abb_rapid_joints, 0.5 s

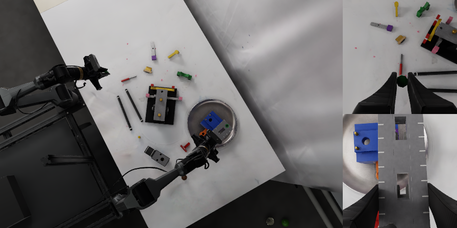R joints 4 119 -93 7 45 -16, 501 -247 121, 43 11 -90, 25 -97 0, 64. L joints -1 47 -34 -5 40 5, 233 275 209, 67 -5 -74, -8 -100 0, 15. Camera 310 -223 1442, 8 14 -99, 88 -48 0
T_ROB_R: MoveAbsJ [3.8,118.9,-92.7,7.3,45.4,-15.5], vmax, fine, tool0;
T_ROB_R: g_MoveTo 63.9;
T_ROB_L: MoveAbsJ [-0.9,47.3,-33.7,-5.1,40.2,5.1], vmax, fine, tool0;
T_ROB_L: g_MoveTo 15.1;

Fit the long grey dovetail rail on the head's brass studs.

T_ROB_R: MoveAbsJ [20.0,109.6,-85.2,15.6,39.7,-28.2], vmax, fine, tool0;
T_ROB_R: g_MoveTo 50.0;
T_ROB_L: MoveAbsJ [-1.1,47.4,-33.6,-4.3,40.4,4.1], vmax, fine, tool0;
T_ROB_L: g_MoveTo 0.5;
